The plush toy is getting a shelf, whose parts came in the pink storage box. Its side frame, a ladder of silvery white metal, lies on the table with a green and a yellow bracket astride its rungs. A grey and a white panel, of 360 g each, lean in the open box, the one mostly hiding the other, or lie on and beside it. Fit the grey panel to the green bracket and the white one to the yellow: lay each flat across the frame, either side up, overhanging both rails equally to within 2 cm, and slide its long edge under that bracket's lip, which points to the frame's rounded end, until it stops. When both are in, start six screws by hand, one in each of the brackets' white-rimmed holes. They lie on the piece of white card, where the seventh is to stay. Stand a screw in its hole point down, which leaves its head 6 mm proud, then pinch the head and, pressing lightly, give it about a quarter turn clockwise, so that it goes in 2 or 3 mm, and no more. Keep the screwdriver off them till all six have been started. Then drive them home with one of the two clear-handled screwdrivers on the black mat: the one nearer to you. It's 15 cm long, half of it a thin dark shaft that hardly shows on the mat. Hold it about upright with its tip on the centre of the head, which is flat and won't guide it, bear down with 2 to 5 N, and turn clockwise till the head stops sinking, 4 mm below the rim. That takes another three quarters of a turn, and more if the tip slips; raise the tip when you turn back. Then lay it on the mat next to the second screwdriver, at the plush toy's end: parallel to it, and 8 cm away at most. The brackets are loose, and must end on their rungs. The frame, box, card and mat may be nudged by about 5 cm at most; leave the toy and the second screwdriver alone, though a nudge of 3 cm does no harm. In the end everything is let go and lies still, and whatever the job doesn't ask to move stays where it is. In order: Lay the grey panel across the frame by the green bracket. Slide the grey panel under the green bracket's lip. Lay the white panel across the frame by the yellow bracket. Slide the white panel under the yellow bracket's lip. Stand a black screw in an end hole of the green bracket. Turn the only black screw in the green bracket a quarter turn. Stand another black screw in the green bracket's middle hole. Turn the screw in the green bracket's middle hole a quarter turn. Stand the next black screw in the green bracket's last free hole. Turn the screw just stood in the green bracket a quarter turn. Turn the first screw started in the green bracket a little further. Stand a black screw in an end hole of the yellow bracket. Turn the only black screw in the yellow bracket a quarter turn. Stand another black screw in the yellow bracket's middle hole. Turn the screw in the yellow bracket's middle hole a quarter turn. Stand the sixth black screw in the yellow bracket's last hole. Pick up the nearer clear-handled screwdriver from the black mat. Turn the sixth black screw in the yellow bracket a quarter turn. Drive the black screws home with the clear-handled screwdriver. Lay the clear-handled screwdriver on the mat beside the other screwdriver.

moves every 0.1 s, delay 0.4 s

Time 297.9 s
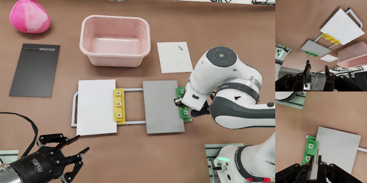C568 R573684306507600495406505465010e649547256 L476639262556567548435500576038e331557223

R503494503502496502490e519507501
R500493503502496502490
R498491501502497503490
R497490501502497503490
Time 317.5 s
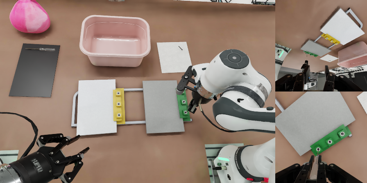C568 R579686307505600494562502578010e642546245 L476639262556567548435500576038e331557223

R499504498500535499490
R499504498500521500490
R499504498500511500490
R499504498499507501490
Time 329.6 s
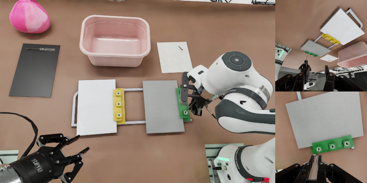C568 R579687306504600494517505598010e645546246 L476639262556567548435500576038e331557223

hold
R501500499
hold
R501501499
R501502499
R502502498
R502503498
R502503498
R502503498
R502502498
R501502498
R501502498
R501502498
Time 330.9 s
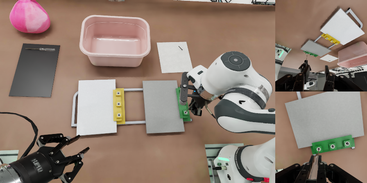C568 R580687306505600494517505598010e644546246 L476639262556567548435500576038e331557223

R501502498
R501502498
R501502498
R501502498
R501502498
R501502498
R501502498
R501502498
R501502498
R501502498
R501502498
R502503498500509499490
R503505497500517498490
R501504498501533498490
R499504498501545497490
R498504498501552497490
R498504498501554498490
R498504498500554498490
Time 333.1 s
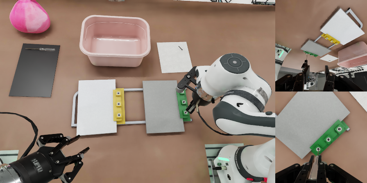C568 R580687306505600496572500570010e642546243 L476639262556567548435500576038e331557223

R498504499498517500490
R498504499497508501490
R498504499497504501490
R498504499497503501490
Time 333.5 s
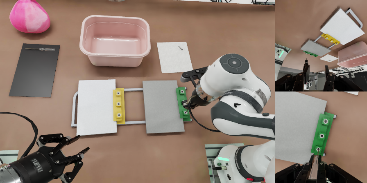C568 R579687305505600496596496526010e640546241 L476639262556567548435500576038e331557223

R498504498497502501490
R498504498
R498504498
R498504498
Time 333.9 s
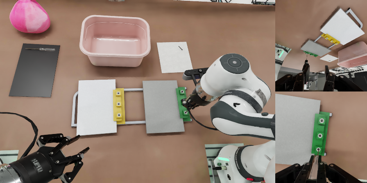C568 R579688306504600496598497517010e639546241 L476639262556567548435500576038e331557223

R498504498
R498504498
R498504498
R498504498
R499496499
R499487499499499500490
R500482500
R500478501
R499476501
R498476501
R497477504500484503490
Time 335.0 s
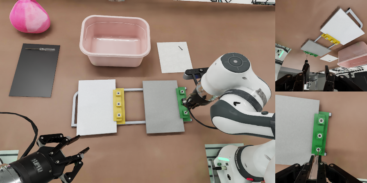C568 R580687306504600495599497516010e639546241 L476639262556567548435500576038e331557223

R497479506500469504490
R498481509499450504490
R498483510499437505490
R497484510499430505490
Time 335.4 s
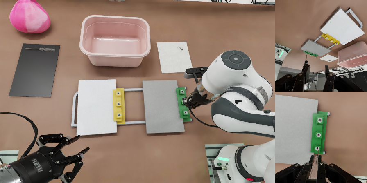C568 R580686306505600494599496516010e640546240 L476639262556567548435500576038e331557223

R496485510499427505490
R495485511500426505490
R494485511500425505490
R493485511500425505490
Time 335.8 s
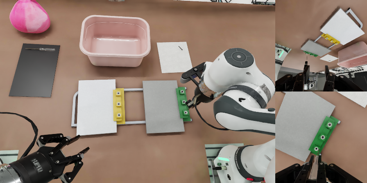C568 R581685308505600495580500560010e642546241 L476639262556567548435500576038e331557223

R493486511500425505490
R493486512500425505490
R493486512500425505490
R492485512500425505490
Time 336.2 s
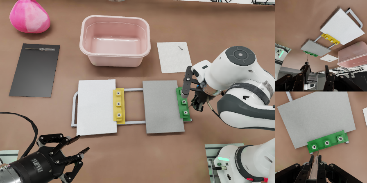C568 R582685310505600496517503598010e646546245 L476639262556567548435500576038e331557223

R491485511501425505490
R491485511501427505490
R491486510501430505490
R491486510501437504490
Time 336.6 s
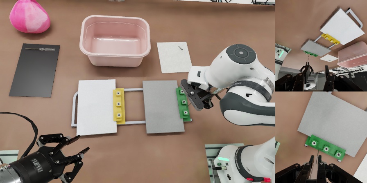C568 R582685313505600497444505583010e650547249 L476639262556567548435500576038e331557223

R491486510501443504490
R491486510501451503490
R492486510501456503490
R493486509501467503490
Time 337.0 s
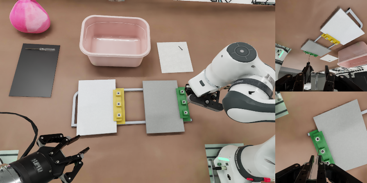C568 R581685316503600499401503517010e653548254 L476639262556567548435500576038e331557223

R493487508500475502490
R494489507500485502490
R494491506500491502490
R495492505501494502490
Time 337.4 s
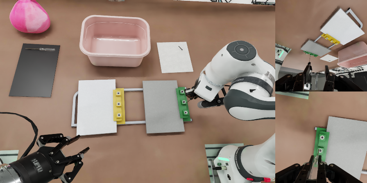C568 R580685317502600501403502476010e655549256 L476639262556567548435500576038e331557223

R496493505501495502490
R496493505501496501490
R496493504500496501490
R496493504500496501490
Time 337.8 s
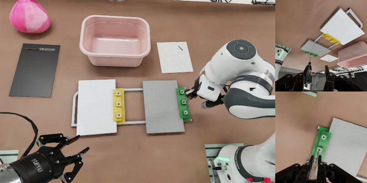C568 R580685318501600500407501464010e656549258 L476639262556567548435500576038e331557223

R496493504500496501490
R496493504500496501490
R497493505501497501490
R497493504
R499495502
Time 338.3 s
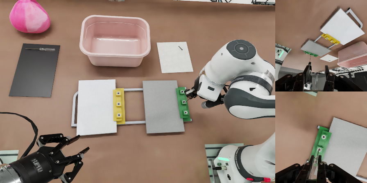C568 R580685318501600501407501463010e656549258 L476639262556567548435500576038e331557223

R500496500
R501497498
R501498498
R501498498
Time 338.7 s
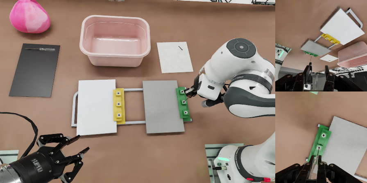C568 R579684319500600501408501461010e656549258 L476639262556567548435500576038e331557223

hold
hold
hold
R500502499
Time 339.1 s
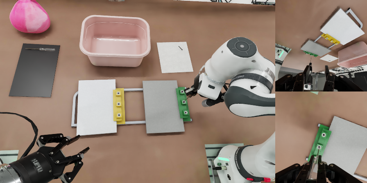C568 R579683320500600502408501460010e656549258 L476639262556567548435500576038e331557223

R500502499
R500502499e502501503
R500502499
R500502498
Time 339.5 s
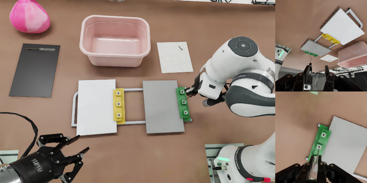C568 R579683320500600501408501460010e657550258 L476639262556567548435500576038e331557223

hold
hold
hold
R499502499
R499504498
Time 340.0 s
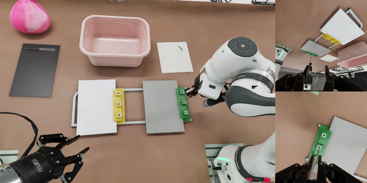C568 R579683319500600501408501460010e658550259 L476639262556567548435500576038e331557223

R499505499
R499506500
R498505501
R498504502
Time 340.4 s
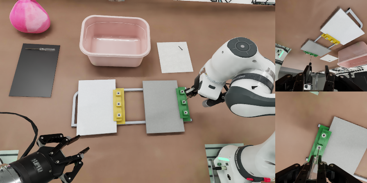C568 R579684319501600501408501460010e658550259 L476639262556567548435500576038e331557223

R498504503
R498504503
R498504503
R499504503
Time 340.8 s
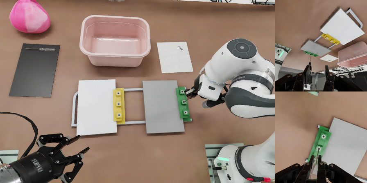C568 R579684318500600501408501460010e658550259 L476639262556567548435500576038e331557223

R500503503
R501503503
R501503502
R501502502
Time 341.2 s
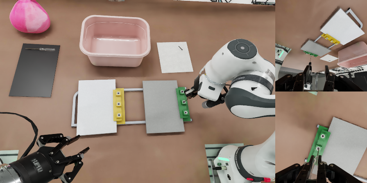C568 R578685318499600501408500460010e658550259 L476639262556567548435500576038e331557223

R501501502
R500500502
R500499502
R500498502
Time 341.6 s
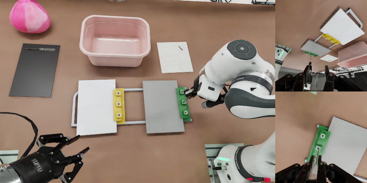C568 R578685319499600501408500461010e657550259 L476639262556567548435500576038e331557223

R500498502
R500498502
R500498502
hold
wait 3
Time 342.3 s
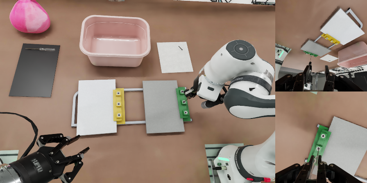C568 R579686319500600501408500461010e656549260 L476639262556567548435500576038e331557223

hold
R501501499
R501502499
R501502499
R501503499
R501503498
R501503498
R501503498
R501503497e504502504
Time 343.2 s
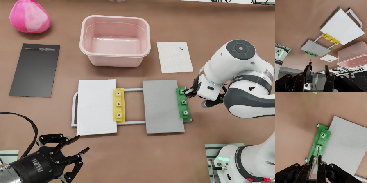C568 R579685319500600501408501461010e656549260 L476639262556567548435500576038e331557223

R501503497e505502504
R501503496
R502503496
R502503495
R502503495
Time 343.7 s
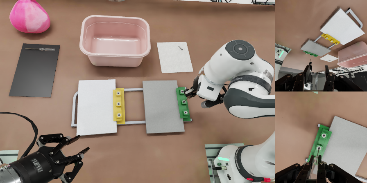C568 R579686319501600502408502460010e656549260 L476639262556567548435500576038e331557223

R502502495
R502502495
R502502495
R502502495
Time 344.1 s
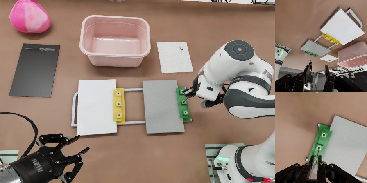C568 R579686320501600502408502460010e656549260 L476639262556567548435500576038e331557223

R502502495
R502502495
R502502495
R502502495
R502502495
R502502495
R503504494498509500490
R503505494498517500490
R502505495498533500490
R500505495498545501490
R500506495498555501490
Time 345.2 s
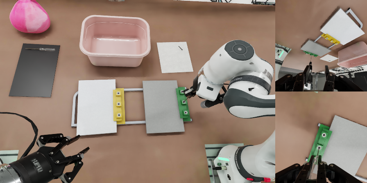C568 R579686320501600502407502462010e656549261 L476639262556567548435500576038e331557223

R500506495498560501490
R499506496499563501490
R499506496499564501490
R499506496499565502490
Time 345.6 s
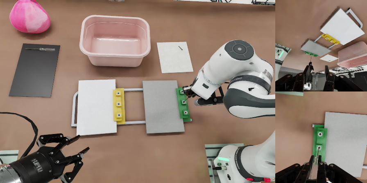C568 R579686320502600502400502501010e654549260 L476639262556567548435500576038e331557223

R500506496499565502490
R500506496499565502490
R499506496499565502490
R499506496500557502490
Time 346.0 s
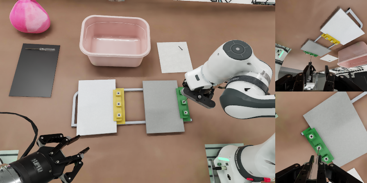C568 R579686319503600501422502563010e650547257 L476639262556567548435500576038e331557223

R499506496500550502490
R499506496499532503490
R499505497499518503490
R499505497499509503490
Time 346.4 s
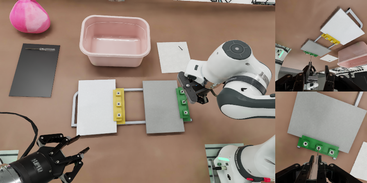C568 R580686319503600500470501595010e647546255 L476639262556567548435500576038e331557223

R499505497499505503490
R498505496499504502490
R498505496499503502490
R499505496
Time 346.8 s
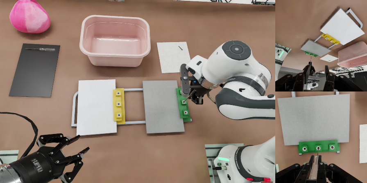C568 R580686319503600500501500600010e645546254 L476639262556567548435500576038e331557223

R499505496
R500505496
R501505497
R501505497
